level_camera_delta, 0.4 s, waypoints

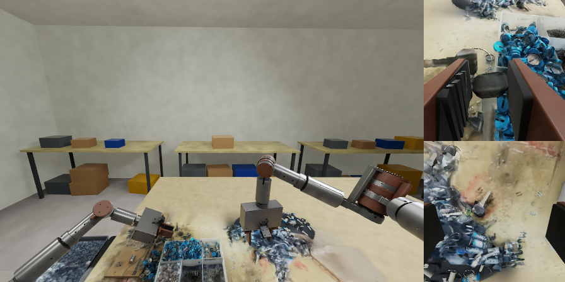R 183 482 464, 0 100 1, -99 0 -17, 72. L -186 540 552, 87 47 13, 17 -6 -98, 23. Base. Camera 634, 0 21 98, 100 -1 0

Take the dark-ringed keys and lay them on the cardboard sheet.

R500500500 L364508571496491507493
